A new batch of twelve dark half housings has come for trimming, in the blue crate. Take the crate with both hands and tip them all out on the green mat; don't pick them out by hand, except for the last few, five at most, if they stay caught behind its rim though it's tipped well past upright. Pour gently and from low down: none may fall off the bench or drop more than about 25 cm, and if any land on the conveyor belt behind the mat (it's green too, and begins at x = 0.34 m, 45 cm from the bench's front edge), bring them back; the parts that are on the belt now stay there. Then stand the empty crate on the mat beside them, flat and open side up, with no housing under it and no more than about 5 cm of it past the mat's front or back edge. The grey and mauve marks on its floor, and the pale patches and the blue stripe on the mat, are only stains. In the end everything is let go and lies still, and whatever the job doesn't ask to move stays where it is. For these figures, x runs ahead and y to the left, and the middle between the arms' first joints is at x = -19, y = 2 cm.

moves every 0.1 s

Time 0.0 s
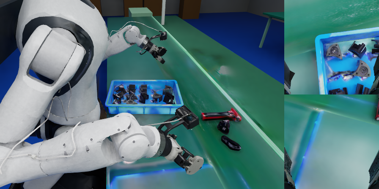C533 R538620352575558532542497409121e414596323 L539613527582557492488504401120e419607508

R495504514501499505490 L494504503498501504491
R489508528503499510490 L489509505496502509490
R491504526503498508493 L491507507498501507493
R491504526503498508487 L491506507498501506487
R490507530503498511488 L488509506496501509489e496489523
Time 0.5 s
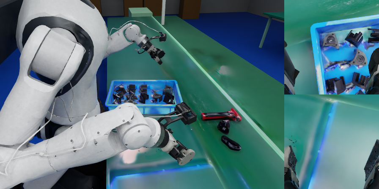C533 R533624363564568536542508410104e419597322 L534617528574566486485496401104e420606512

R490506531503498510493 L489508508497501509493e494486528
R490505530502498509486 L488510507497502509486
R488506533503498511487 L486512506496502510487
R489506534504497511492 L487510507496501510492e495483527
R489506533504497511486 L488508508496501509486e493478532
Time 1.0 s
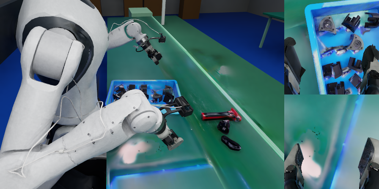C533 R527628379548577542542522412086e428601322 L529621531562576479484486402086e418599524

R489507533503498511487e528499491 L485513508497502511487
R489507533503498511492e529496488 L486513507497502511492
R488508531502497511486 L488510507496502510486e498480523
R488508533503498511487 L487510507496502510488e497475527
R489507533503498511492e529501500 L485512509497502510492
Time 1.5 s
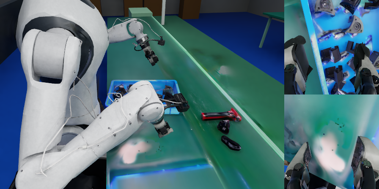C533 R521632396530583548537536414064e441602322 L522626534546584471483476404064e418589536

R489507533503498511491e531498498 L485512506496502510491
R489508531503498511492 L487511506496502510492e502478519
R488508531503498511495 L488510507497502510495e502474522
R488507532503498511500e525503510 L485512509498501511500
R489507534504498512500e527501508 L485511507496501511500
